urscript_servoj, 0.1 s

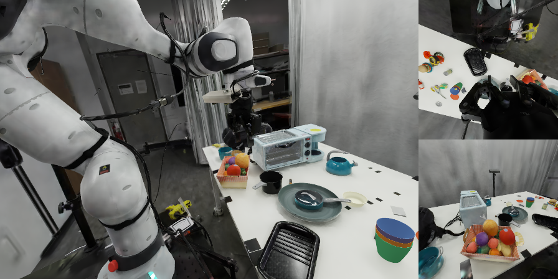R joints 0 -30 -1 -144 0 113 -4, 383 -5 404, -3 2 -100, -6 100 2, 57. Camera 52 -434 607, 41 86 -31, 86 -48 -17
servoj([-0.0078, -0.5198, -0.0158, -2.5087, 0.0064, 1.9809, -0.0721])
rq_move(89)

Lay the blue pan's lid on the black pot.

servoj([0.0176, -0.3767, -0.0471, -2.4679, -0.0093, 2.0818, -0.2325])
rq_move(148)
